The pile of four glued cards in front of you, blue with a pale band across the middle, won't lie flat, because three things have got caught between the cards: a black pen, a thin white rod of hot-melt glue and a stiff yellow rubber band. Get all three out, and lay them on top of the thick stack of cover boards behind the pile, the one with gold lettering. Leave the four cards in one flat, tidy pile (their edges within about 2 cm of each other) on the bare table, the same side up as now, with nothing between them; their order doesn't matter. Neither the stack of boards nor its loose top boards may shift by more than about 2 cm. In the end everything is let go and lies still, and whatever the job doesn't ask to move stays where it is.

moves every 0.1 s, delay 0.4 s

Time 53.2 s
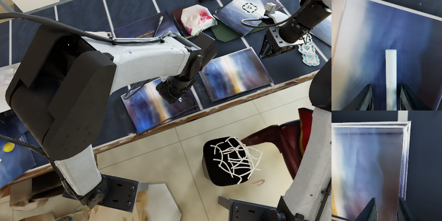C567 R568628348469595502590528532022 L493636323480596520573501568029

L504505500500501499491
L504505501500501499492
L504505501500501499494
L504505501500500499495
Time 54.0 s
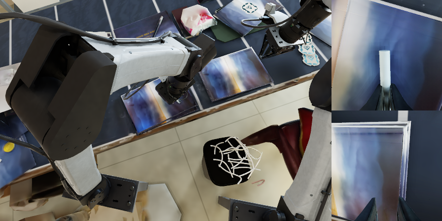C567 R568628348469595502590528532022 L492636322479596519573502568008

L504491501
L504478501
L505465502
L505466502
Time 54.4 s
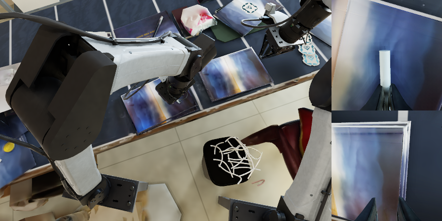C567 R568628348469595502590528532022 L492636322479596519573502568008

L501472499
L498479495
L498481495
L499481496
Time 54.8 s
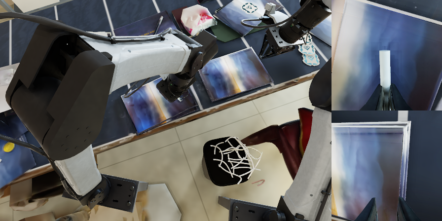C567 R568628348469595502590528532022 L494633324481596520573500568008

L500481497
L501482499
L502487500
L501495499
